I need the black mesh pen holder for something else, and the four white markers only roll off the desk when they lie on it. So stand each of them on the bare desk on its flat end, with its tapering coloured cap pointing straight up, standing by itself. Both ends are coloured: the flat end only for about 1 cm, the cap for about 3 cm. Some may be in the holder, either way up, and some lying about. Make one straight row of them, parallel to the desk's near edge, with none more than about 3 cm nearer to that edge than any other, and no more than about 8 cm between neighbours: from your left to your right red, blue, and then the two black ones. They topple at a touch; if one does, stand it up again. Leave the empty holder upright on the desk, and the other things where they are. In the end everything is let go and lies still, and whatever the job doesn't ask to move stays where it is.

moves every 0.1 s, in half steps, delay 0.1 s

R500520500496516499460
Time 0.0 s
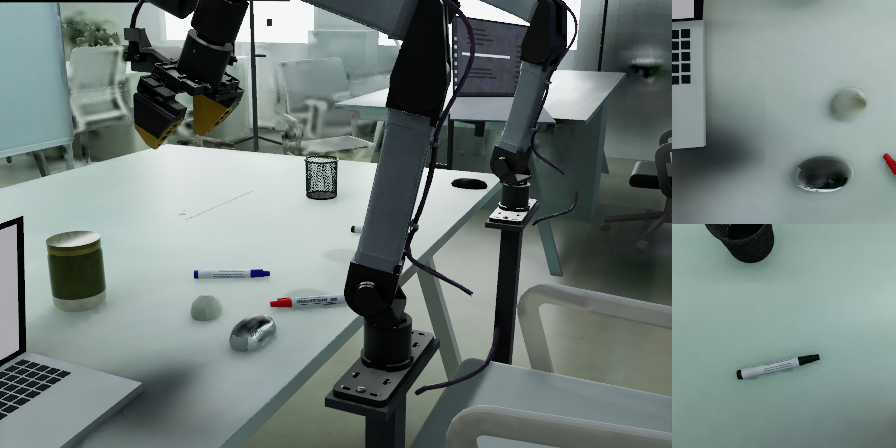C517 R543541681458589517544503590093 L449541480459589519541499591093

R500540497491530494460
R500556497487544493465
R501554496489552495486
R501550501490558496493
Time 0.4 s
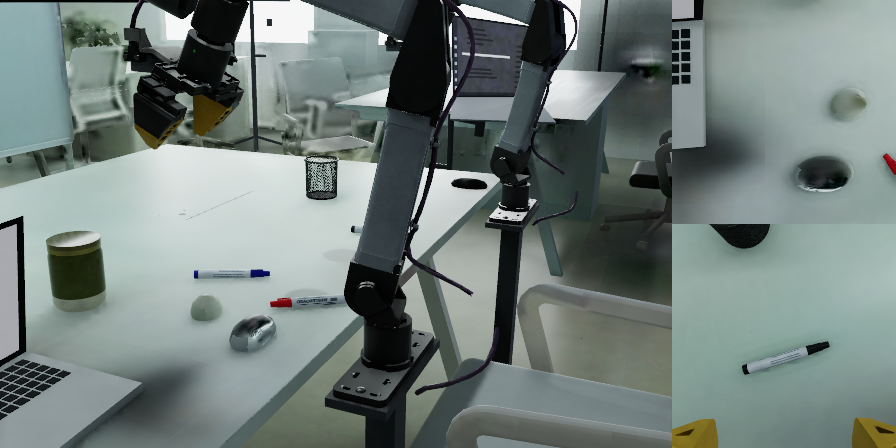C517 R542549680464592516553507584044 L449541480459589519541499591093

R503548503491560497500
R504548504491560497500
R504552504491560497500
R503554503490562496500
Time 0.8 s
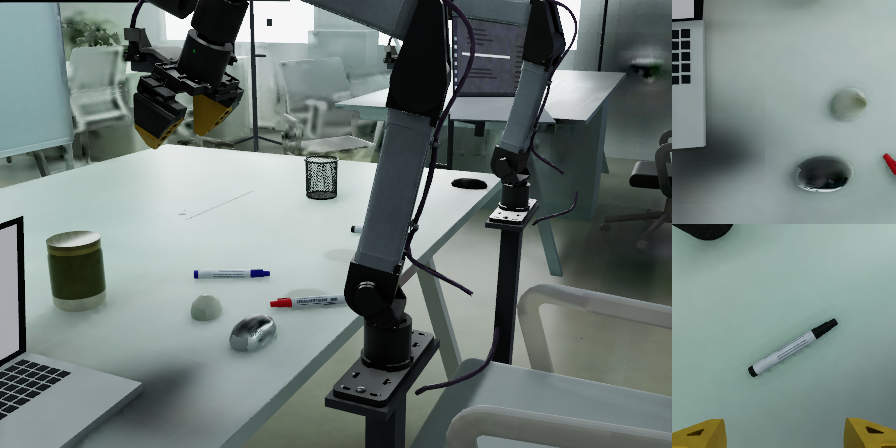C517 R542558679472595518573509568041 L449541480459589519541499591093

R503556503489562495500
R501558501489562492500
R503564503489560492500
R503566500487560490500
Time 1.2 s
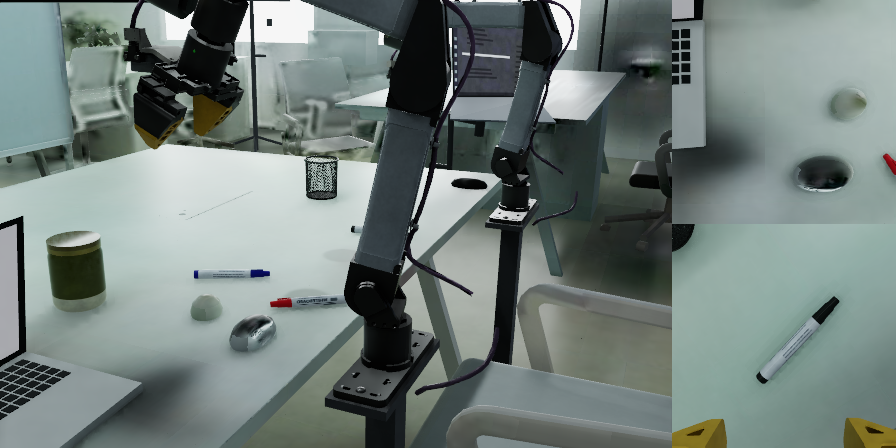C517 R542567679480596517589510545041 L449541480459589519541499591093

R506564500487560490500
R504564499488560489500
R506564497488558489500
R507562496488556489500
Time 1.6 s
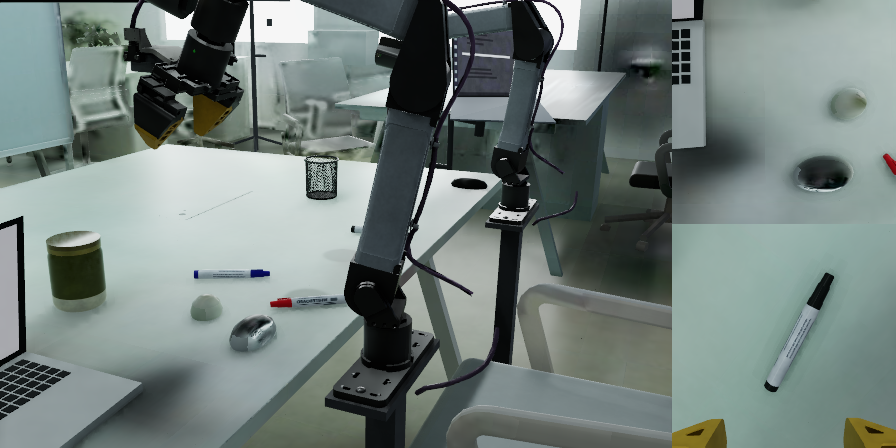C517 R541577678489598514598509518041 L449541480459589519541499591093

R508554497491550489500
R510546496493544490500
R510530496494530492500
R511526494494526492500
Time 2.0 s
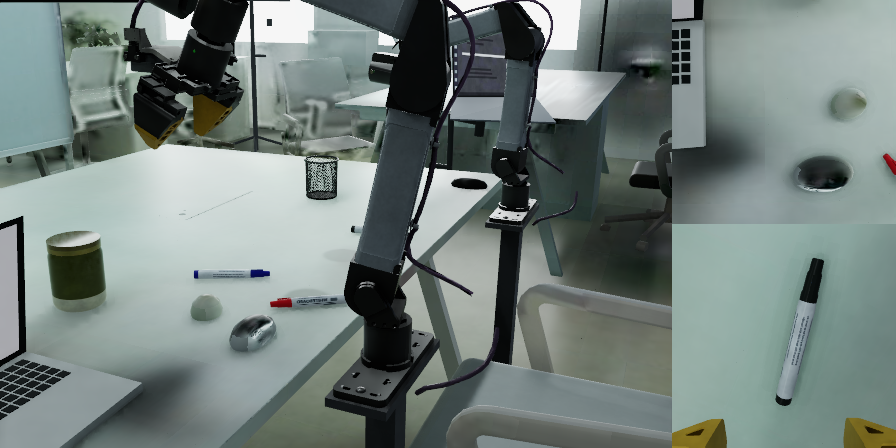C517 R541584679494599511600506496041 L449541480459589519541499591093

R513524493494522492500
R514528491493520490500
R515530490493520490500
R515530490493520490500
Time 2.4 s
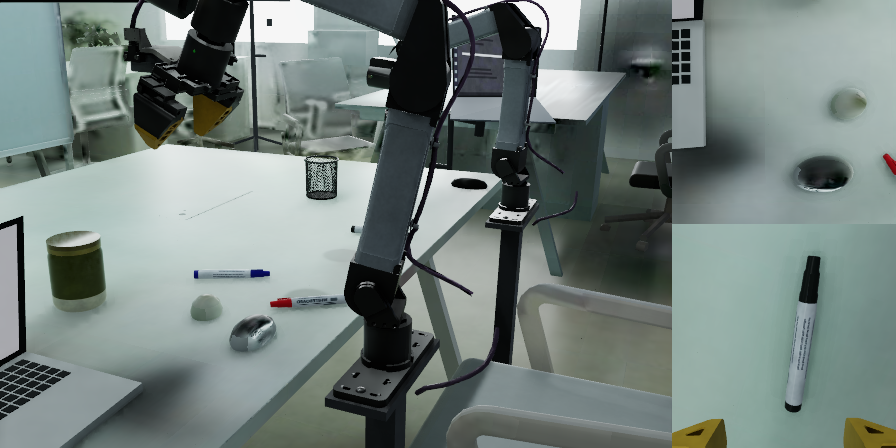C517 R540587679495599510599506486041 L449541480459589519541499591093

R515530490491520489500
R513524490493516490500
R514518488493512490500
R515512490494508492500
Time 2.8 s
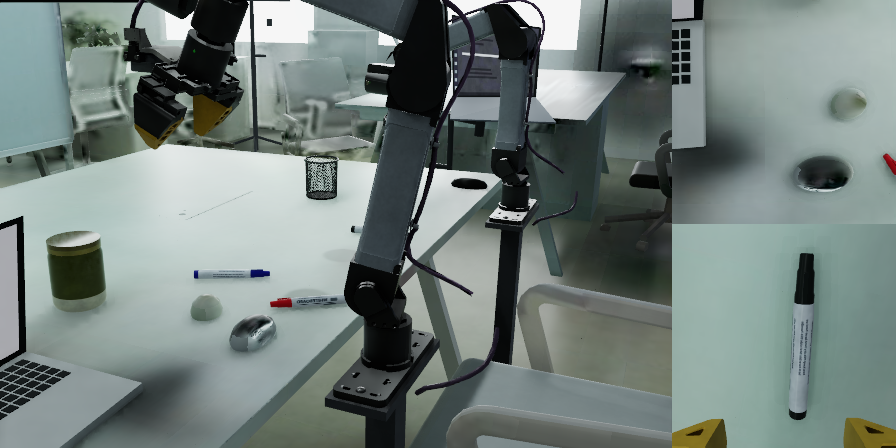C517 R540590679497600509598504479041 L449541480459589519541499591093

R517510488494506492500
R517510488494504492500
R517510488494504492500
R517510488494502492500
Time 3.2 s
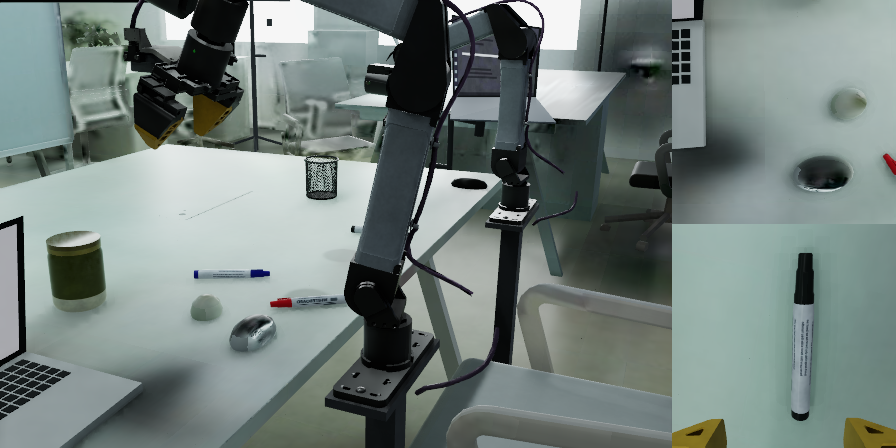C517 R540590679498600509597504477041 L449541480459589519541499591093

R514506491496502493500
R511504491494500494500
R510502493496500496500
R508500494
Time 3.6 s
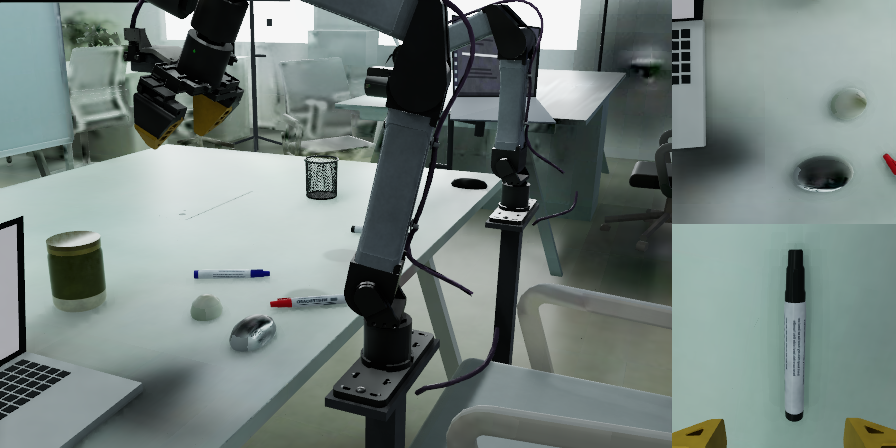C517 R541591678500600508597502476041 L449541480459589519541499591093

R506500497
R504500499
hold
hold
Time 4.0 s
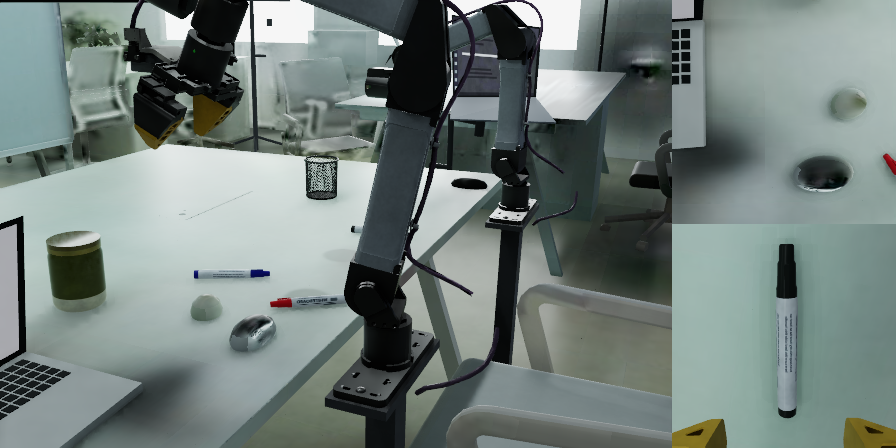C517 R542591677501600506597501476041 L449541480459589519541499591093

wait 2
R499526499487498507500
R500552497473498513500
R496574499461496521500
R483576503459496528500
R470552505474492527500
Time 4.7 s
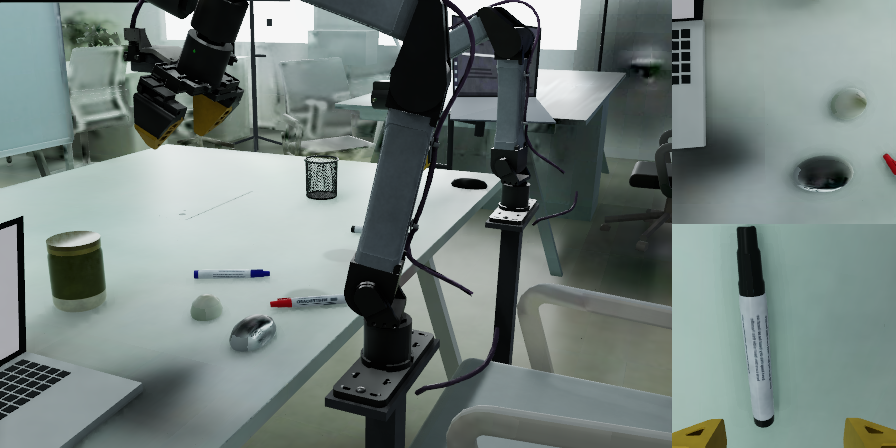C517 R546600676501600491596497474041 L449541480459589519541499591093

R465542505478492529500
R463536506481492529500
R473540508479494524500
R479530507486494520500
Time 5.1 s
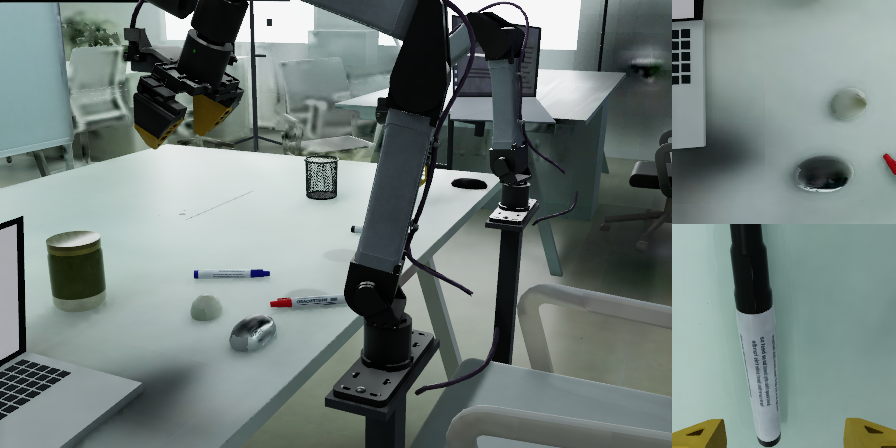C517 R545607675493597477597501475041 L449541480459589519541499591093

R477522506490494516500
R477518506495496511500
R482520507494498506500
R485520510
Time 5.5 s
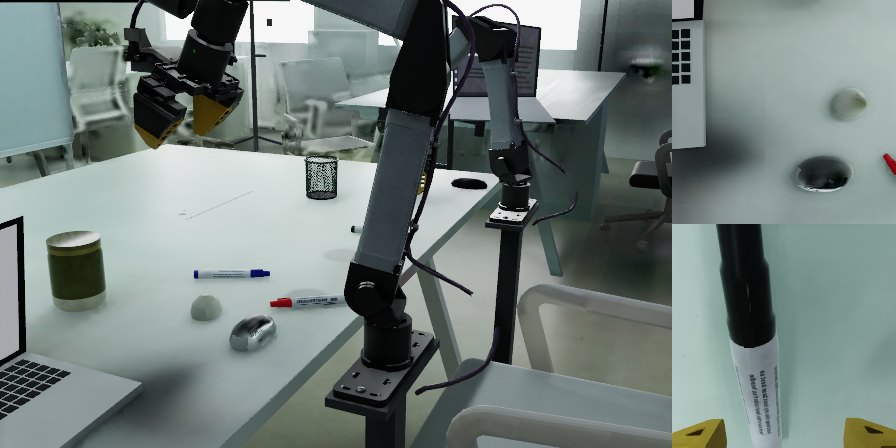C517 R544612675491595470597501476041 L449541480459589519541499591093

R485518513497498503500
R483516514
R482516516499498504500
R479508519500500506500
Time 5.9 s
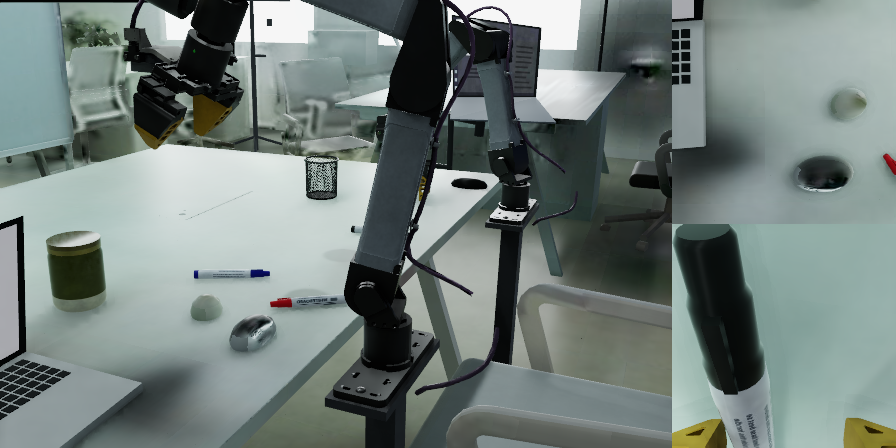C517 R545615674494594466597497476041 L449541480459589519541499591093

R479502519502500507500
R479500519503500508492
R481500517503500508492
R482500519504500507484
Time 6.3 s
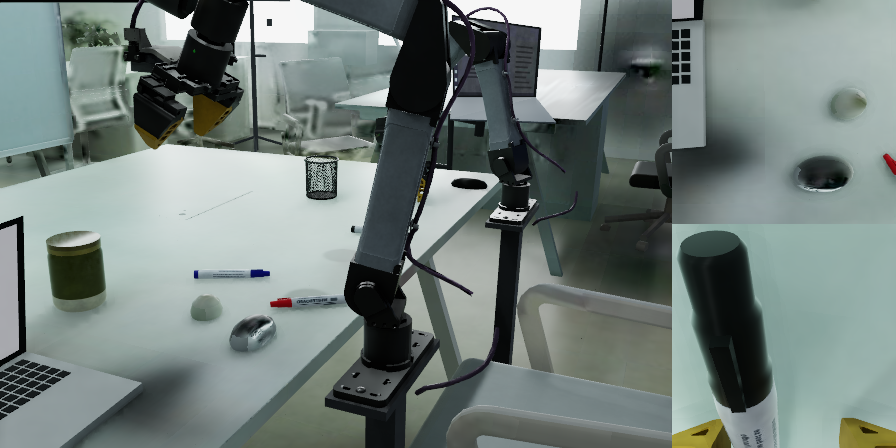C517 R544616674494594465597497476036 L449541480459589519541499591093

R483500517504500507484
R486500514503500506484
R492500511503498506487
R494500509503498503490
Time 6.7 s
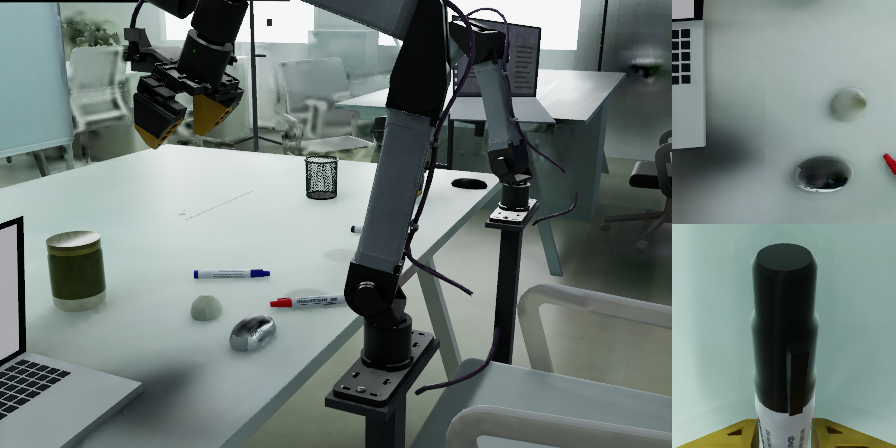C517 R543616675492594466597499476015 L449541480459589519541499591093

R494500506503498503490
R494500503501500501494
R497500503501500501494
R499500501501500501494
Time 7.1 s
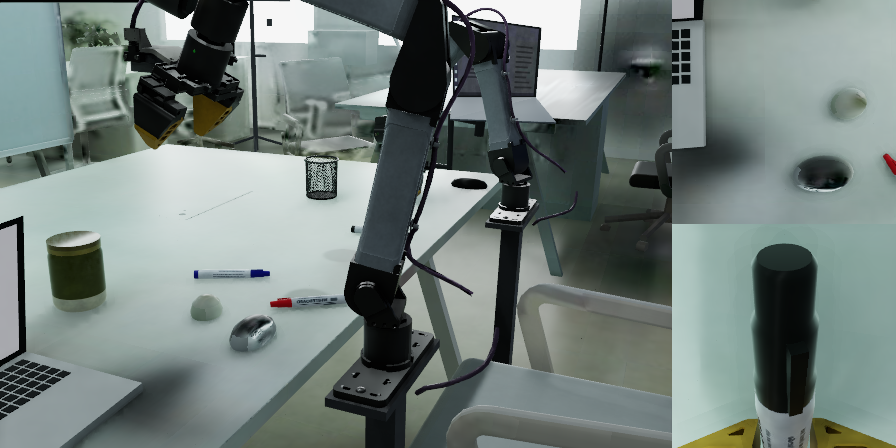C517 R543616676492594466597500477015 L449541480459589519541499591093

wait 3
R499484501506500506490
R499470501510500510490
R494444494521492515490
R494420486530484518490
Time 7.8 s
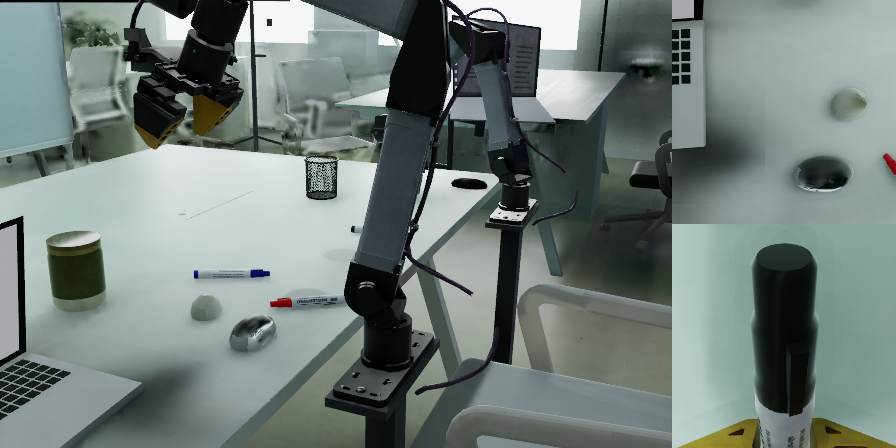C517 R542615677489594468597503477015 L449541480459589519541499591093

R489412465537478519490
R485420444540472516490
R483440428538474512490
R479454430541478512490
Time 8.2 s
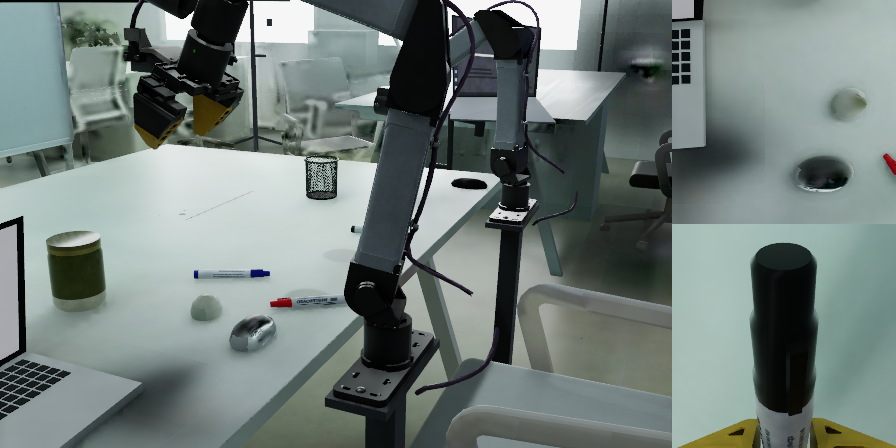C517 R537601671479596483598520492015 L449541480459589519541499591093

R489472456531490508490
R485476461533492512490
R478476459536492515490
R481480465531494514490
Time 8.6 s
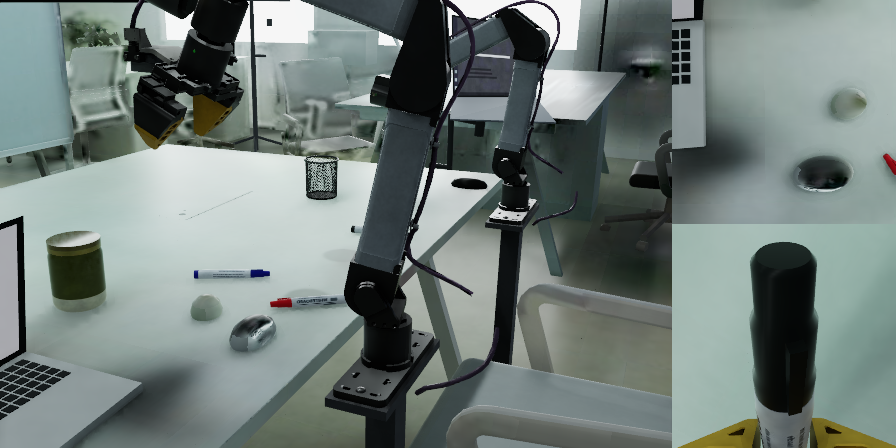C517 R533596661476597495597525508015 L449541480459589519541499591093

R472476457533492518490
R468476458539492521490
R477480469533496518490
R471476461534494522490
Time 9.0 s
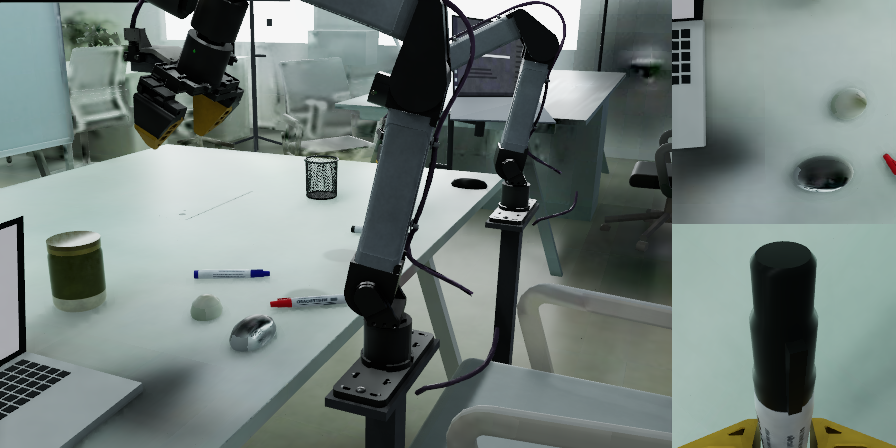C517 R529594650470595505593528523015 L449541480459589519541499591093

R465472464537494525490
R473474474534496522490
R468472464534492525490
R463470464539494526490
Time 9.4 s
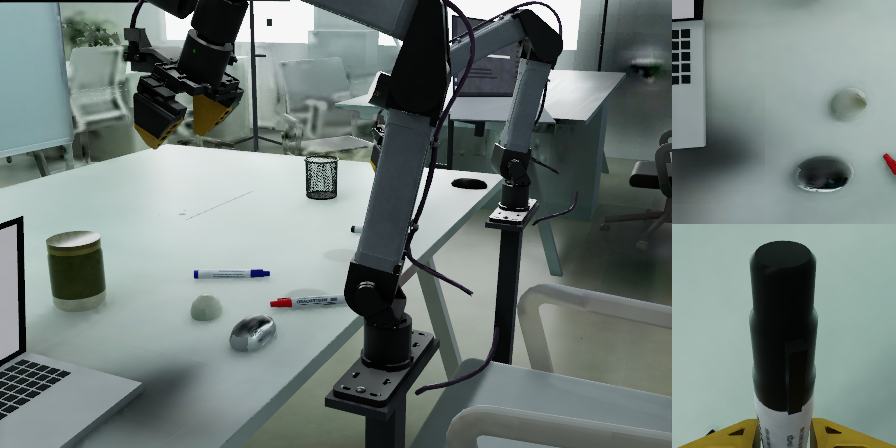C517 R524592641462591514588531536015 L449541480459589519541499591093

R468474472533496523490
R461474463534492525490
R454468461537492528490
R458468471532496525490
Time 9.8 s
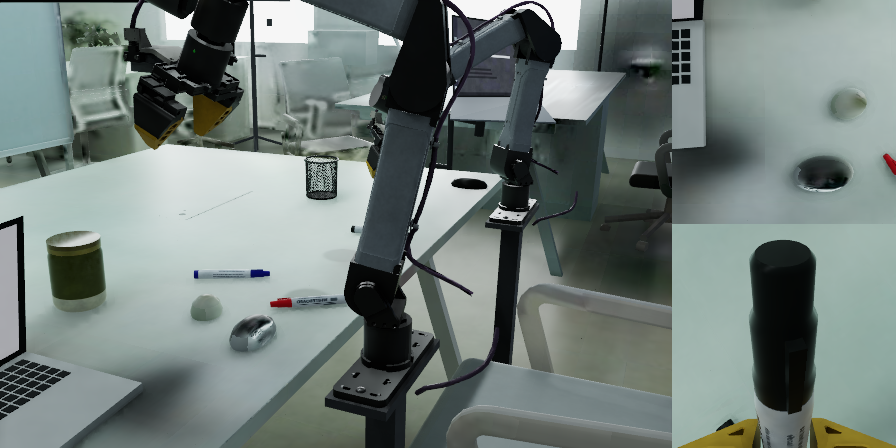C517 R521591634454585524582531549015 L449541480459589519541499591093

R451460456533492529490
R447452454536492532490
R453456465530494529490
R452456454532490531490
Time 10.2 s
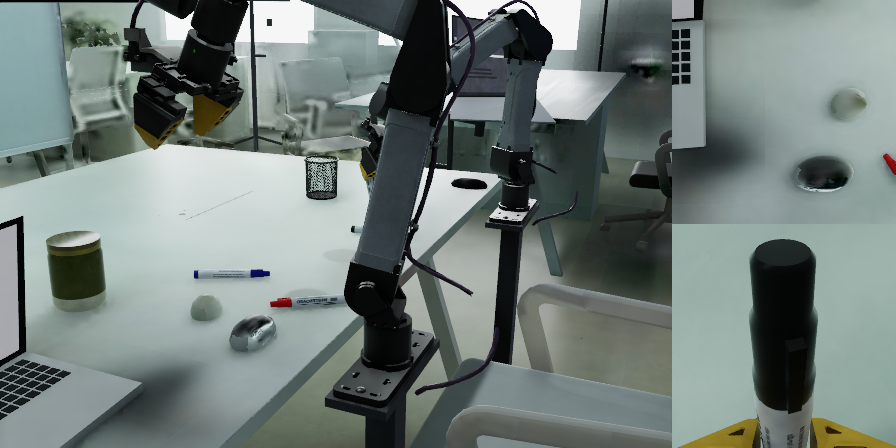C517 R516590625445578531574529560015 L449541480459589519541499591093

R450454454536488532490
R454456461532490528490
R452458449533486529490
R451458447537486530490
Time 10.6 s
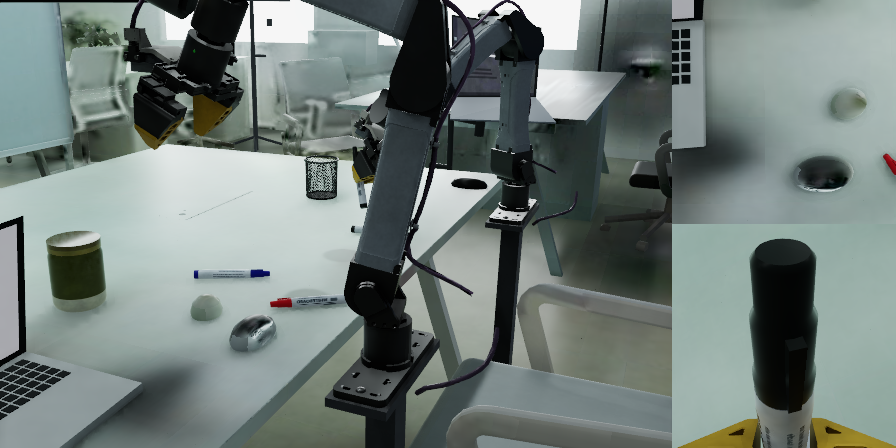C517 R510588616436569535566526570015 L449541480459589519541499591093

R457460456532488528490
R457468447533486529490
R454470444536484532490
R458472454530488529490
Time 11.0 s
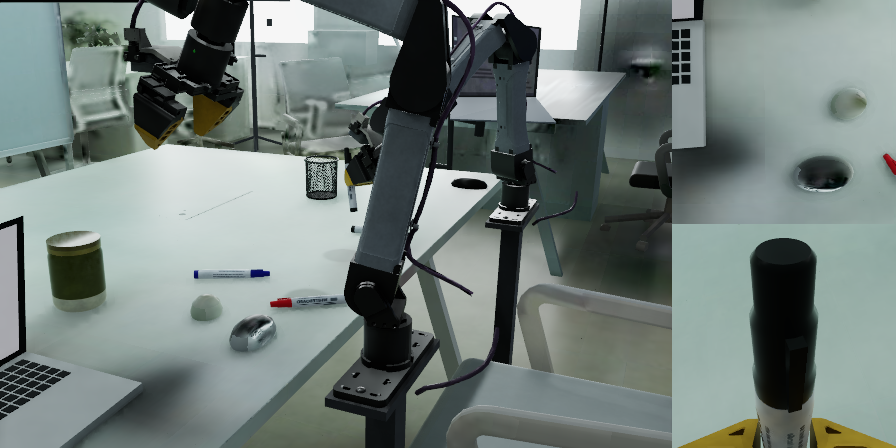C517 R505588608428558537557520580015 L449541480459589519541499591093

R462486453530488529490
R462492458529488531490
R471490469525492526490
R484500482520494522490
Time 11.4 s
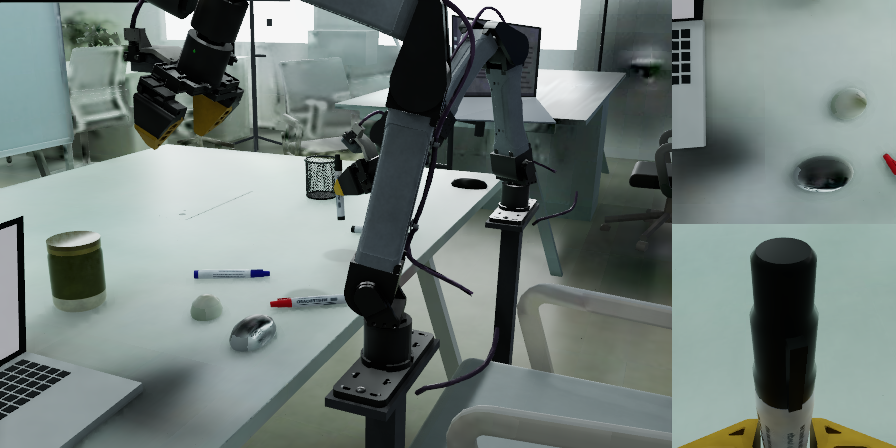C517 R499591600419546537547513587015 L449541480459589519541499591093

R493502493519496521490
R497506497517496519490
R501512499516498515490
R501512499513500510490
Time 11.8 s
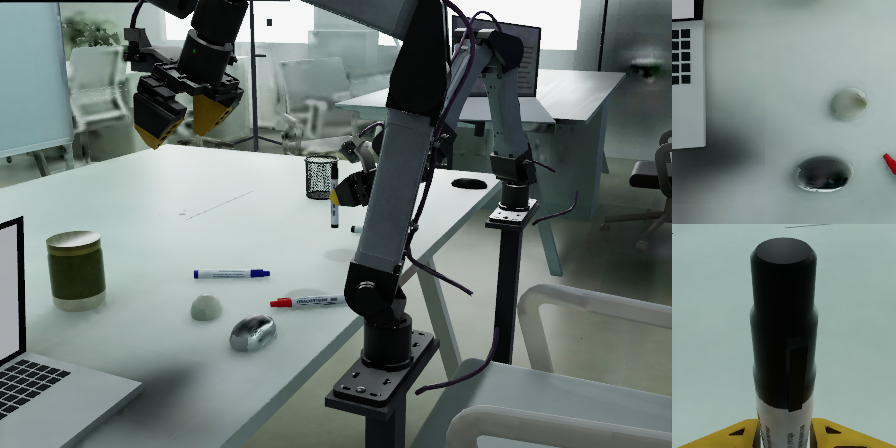C517 R498594599415539536542508591015 L449541480459589519541499591093

R503508500510502507490
R504510501509504506490
R506510503509504506490
R507506504507504507490
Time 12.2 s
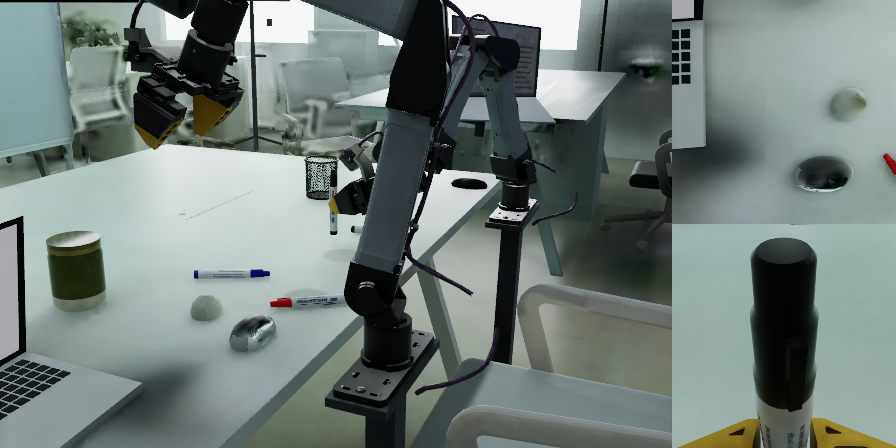C517 R497597598415538536540504592015 L449541480459589519541499591093

R507506504506504506490
R507506504507504504490
R509512506509504503490
R509508506507504504490
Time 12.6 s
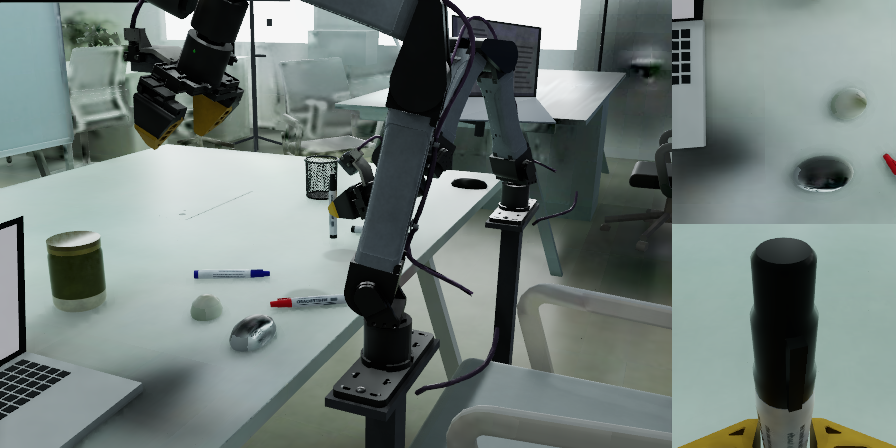C517 R497599598415538536540503592015 L449541480459589519541499591093

R510502504506506506490
R507496504504506507490
R507494504504506507490
R507494504503504506490
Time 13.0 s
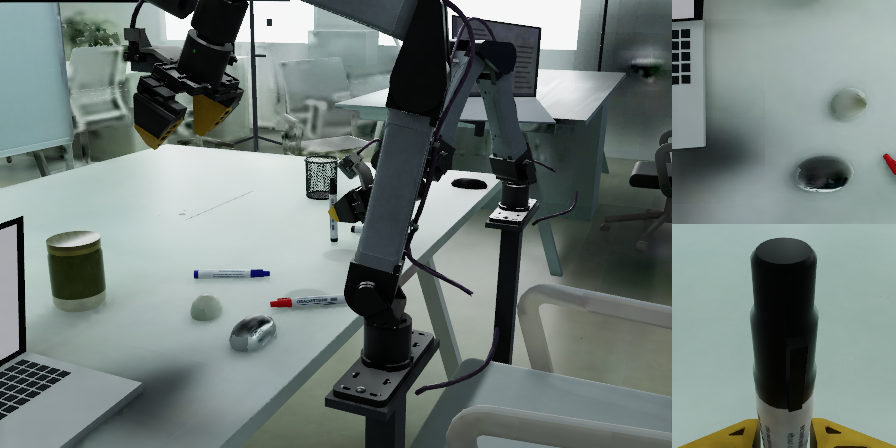C517 R497601598415538536540501592015 L449541480459589519541499591093

R509492503503504506490
R509494503503504506490
R506496503
R503498506
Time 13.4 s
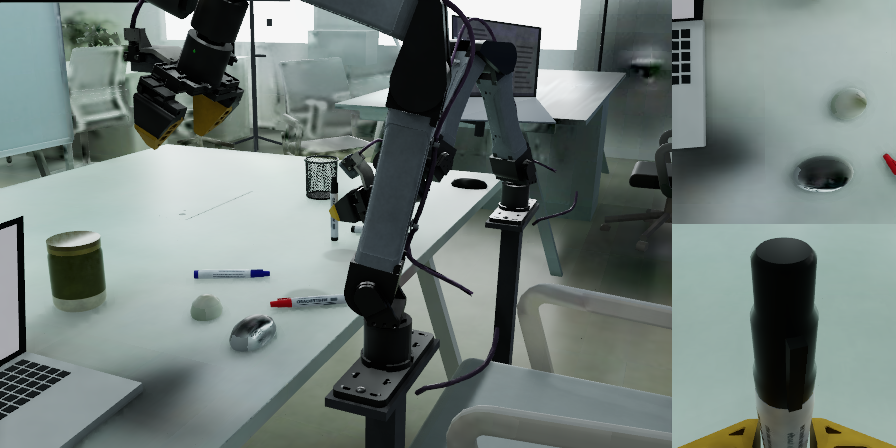C517 R498600598415536538541500591015 L449541480459589519541499591093

R501500504
hold
hold
hold
